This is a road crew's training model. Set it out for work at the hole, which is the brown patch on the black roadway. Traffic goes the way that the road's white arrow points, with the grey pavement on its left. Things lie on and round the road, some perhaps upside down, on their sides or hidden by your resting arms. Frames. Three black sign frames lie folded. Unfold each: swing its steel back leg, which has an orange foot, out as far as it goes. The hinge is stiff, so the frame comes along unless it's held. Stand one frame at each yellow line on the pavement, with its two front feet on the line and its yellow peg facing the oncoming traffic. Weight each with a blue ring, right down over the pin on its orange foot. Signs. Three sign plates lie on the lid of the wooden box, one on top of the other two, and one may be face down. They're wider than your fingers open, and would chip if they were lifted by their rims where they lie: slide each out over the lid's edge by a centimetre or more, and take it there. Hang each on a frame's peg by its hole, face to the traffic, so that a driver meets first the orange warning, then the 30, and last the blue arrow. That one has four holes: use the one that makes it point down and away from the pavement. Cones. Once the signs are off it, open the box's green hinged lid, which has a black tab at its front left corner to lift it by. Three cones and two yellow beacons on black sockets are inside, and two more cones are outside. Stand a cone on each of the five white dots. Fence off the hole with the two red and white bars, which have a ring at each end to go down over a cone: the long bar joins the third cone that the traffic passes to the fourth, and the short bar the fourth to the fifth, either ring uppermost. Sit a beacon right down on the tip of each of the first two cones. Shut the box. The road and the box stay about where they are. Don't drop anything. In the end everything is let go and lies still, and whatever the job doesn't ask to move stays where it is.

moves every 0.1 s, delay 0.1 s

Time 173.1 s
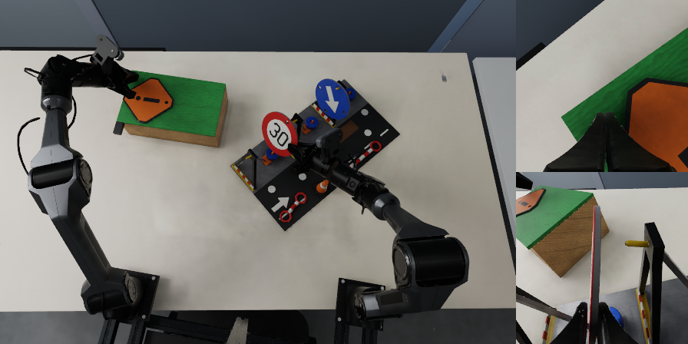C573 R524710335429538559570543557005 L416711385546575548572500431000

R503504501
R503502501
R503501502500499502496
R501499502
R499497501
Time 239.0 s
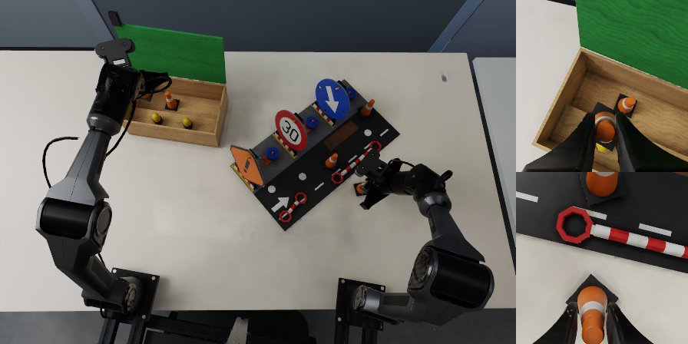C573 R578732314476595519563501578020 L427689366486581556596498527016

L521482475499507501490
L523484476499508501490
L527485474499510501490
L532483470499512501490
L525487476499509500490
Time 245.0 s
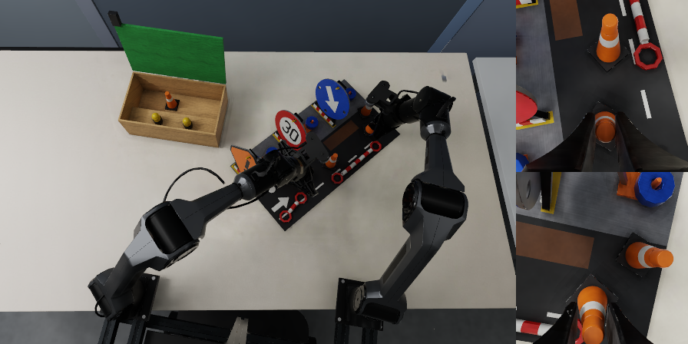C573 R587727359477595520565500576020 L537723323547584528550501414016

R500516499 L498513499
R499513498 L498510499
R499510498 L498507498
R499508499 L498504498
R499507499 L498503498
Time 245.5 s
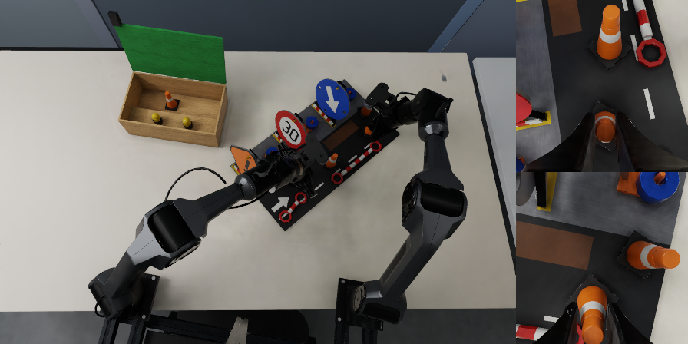C573 R587729359477595520566500575020 L537726323547584528550501414016

R499507499 L498503498
R499507499 L498503498
R499507499 L498503498
R499505499 L499502499
R500502500
hold
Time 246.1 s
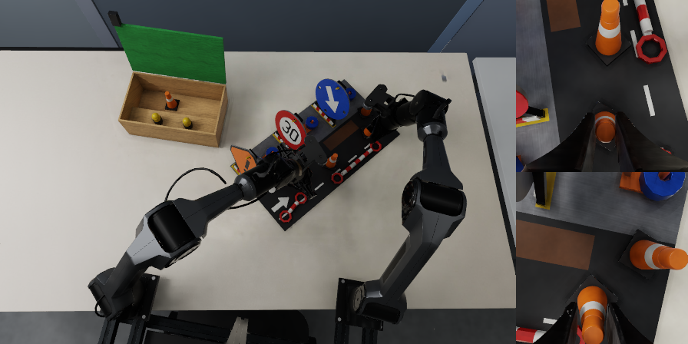C573 R587731359477595519566501575020 L537727323546584527550500413016

hold
hold
R500499500501500501514 L500499500500499500521
R500499500501500501512 L500499500500499500521
R500500500500500500509 L500500500499499500515
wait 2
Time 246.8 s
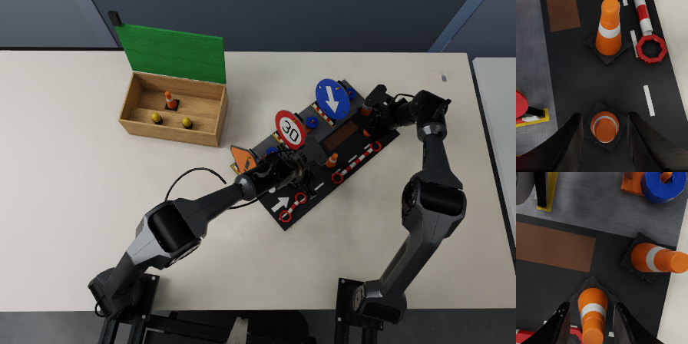C573 R586731359476595520566501575031 L537727323546584527550500414035

hold
hold
R505487497
R508475494
R500463492501503500500 L493489497
R493455492501505499500 L486478495
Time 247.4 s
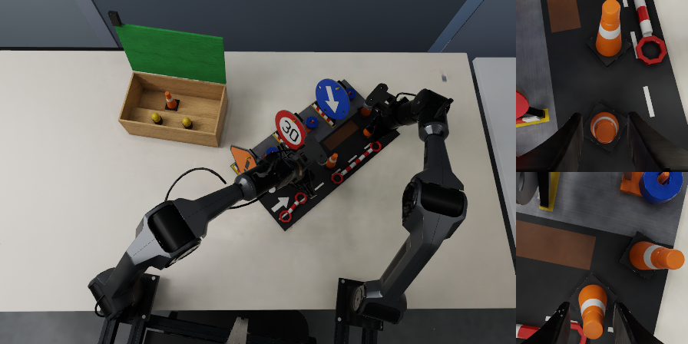C573 R587730359476595520565501576031 L537727323546584527551500414035

R476455490500511500500 L475467501501495501500
R461458486499515501500 L468461508501491501500
R454467484498517502500 L465466516501488501500
R456476483497517503500 L463473521502487502500
R461483482496517503500 L463478522501486502500
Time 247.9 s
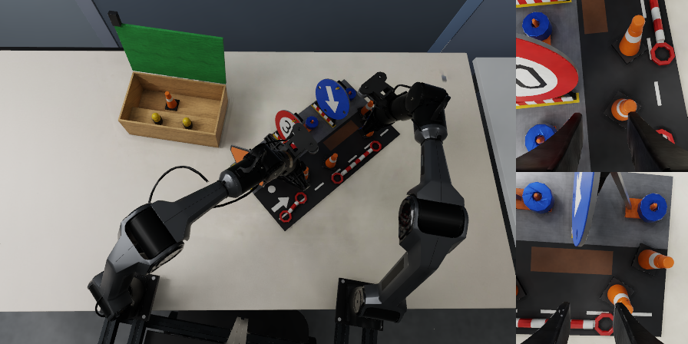C573 R575711354479595524577500563031 L528714326544584532559500419035

R475490486497512502500 L473486514501490502500
R477492485497512502500 L473488514501490502500
R474493483497512502500 L471486517502489501500
R470492481496515502500 L465484521502486501500
R477493486497511501500 L472488516502489501500
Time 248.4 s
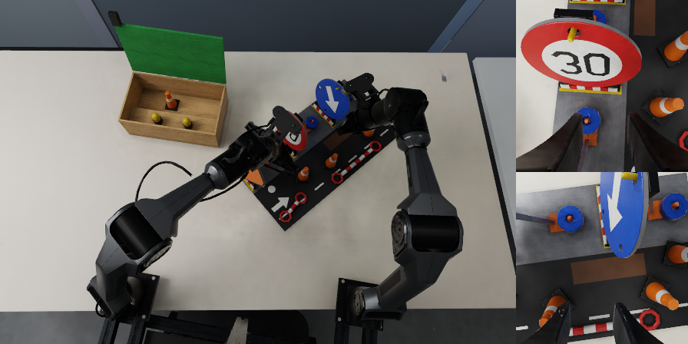C573 R563706349481595525588505548031 L517707335537584541572502431035

R478494484497512501500 L471490516502489501500
R477496481498513501500 L469491518503488501500
R474496478497516502500 L463490522504486501500
R481497485498511501500 L472493516503490501500
R483497485499511501500 L471495516503490500500
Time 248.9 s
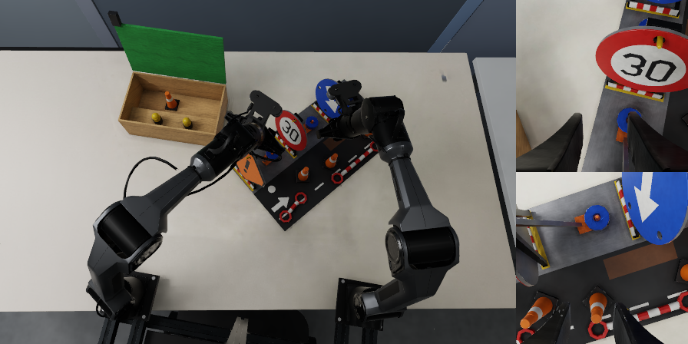C573 R552704342483595525595508531031 L505703344528582550583505445035

R482498481498513501500 L469496518503489500500
R478499478498516501500 L463496522504486500500
R483499484499512501500 L473495517504490499500
R485500484499511501500 L472497517505490499500
R485501482499512501500 L470498519505490499500
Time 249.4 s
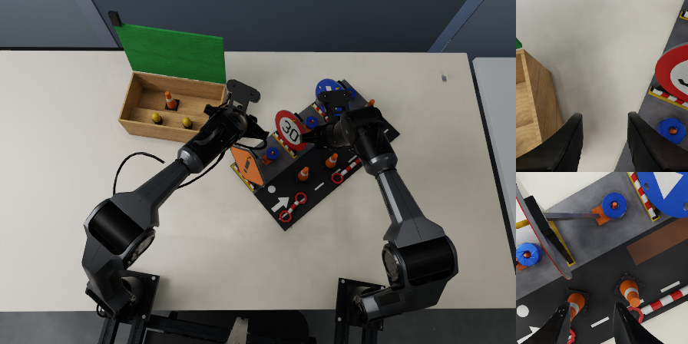C573 R544703335486596526598511514031 L492703351519581556591506460035

R483502479499515501500 L464499522505488499500
R487501484500512500500 L473499517504491499500
R488502484500512500500 L472501516504491499500
R487503482500513500500 L470505516505490499500
R485504479500515501500 L464507519505489499500
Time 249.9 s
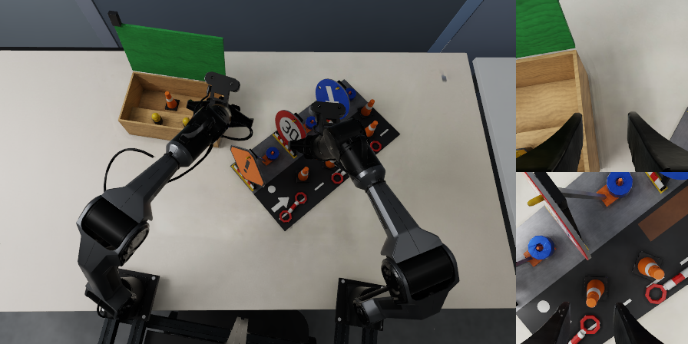C573 R538704328490596526599511497031 L480703359511578562597506475035

R489503485500512501500 L472505515504492500500
R490504485501512500500 L472506514504492499500
R489506483501513500500 L470511514504491499500
R488508479501515500500 L464515515503490499500
R491506485501511500500 L472512511502493500500
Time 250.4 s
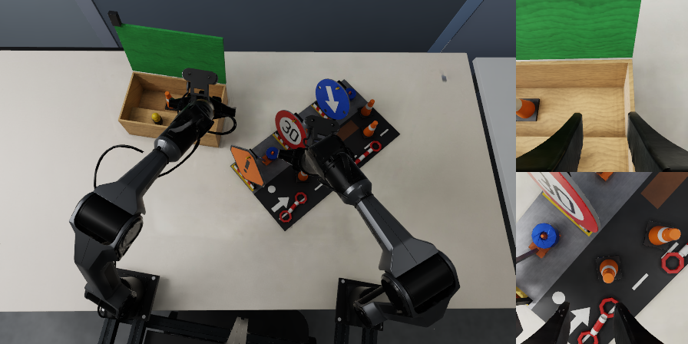C573 R533706319494596526597511479031 L466705365502574567599505490035

R493507485501511499500 L472515510502493500500
R492510482501512499500 L470517509502492499500
R491513478501515499500 L464520510502490498500
R494509485502512499500 L472516507501493499500
R495513484502513498500 L472517506501493499500
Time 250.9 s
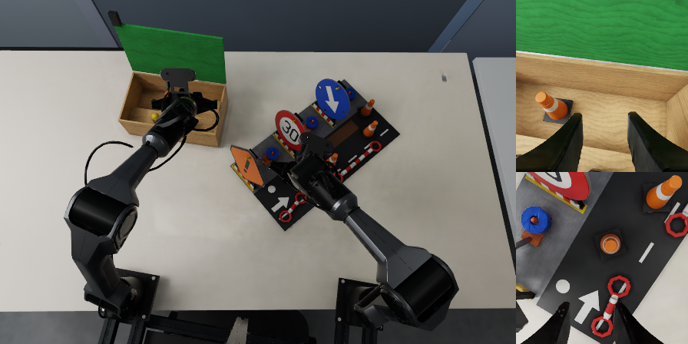C573 R529710311500596526592510462031 L452710370494572569600503505035

R495519480502514497500 L470518505502493499500
R495521478501515497500 L469518505501493499500
R497525480501514496500 L471517503501493499500
R500526483501512494500 L478514501500495499500
R501525485501510494500 L484513500500497499500
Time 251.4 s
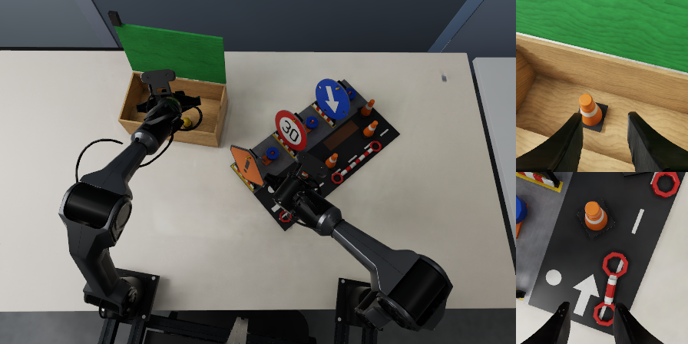C573 R526717303509596527584508446031 L440715372487571570599501517035

R502522488500508495500 L488512499500498499500
R502515493500505496500 L493510499
R502513495500503496500 L497508498
R502513495500502496500 L500506498
R503513495500502496500 L501506498
